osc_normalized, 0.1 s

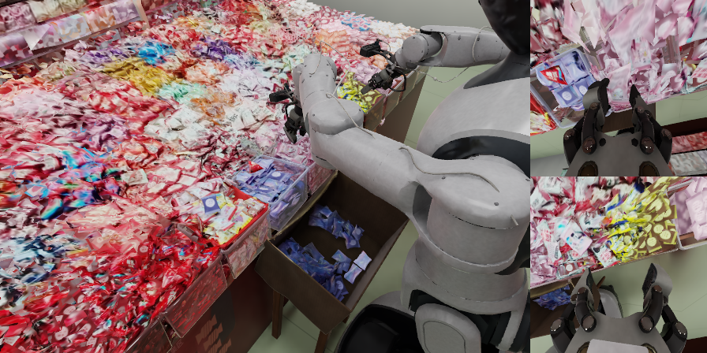R 419 -467 264, 56 -15 -82, -26 -96 0, 90. L 513 -131 210, 23 -9 -97, -34 -94 1, 33. Camera 41 650 882, 44 -58 -69, -79 -61 0

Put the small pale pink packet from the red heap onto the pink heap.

[0.000, 0.000, 0.000, 0.000, 0.000, 0.000, -0.48, 0.001, 0.001, -0.014, 0.000, 0.000, 0.000, 0.99]
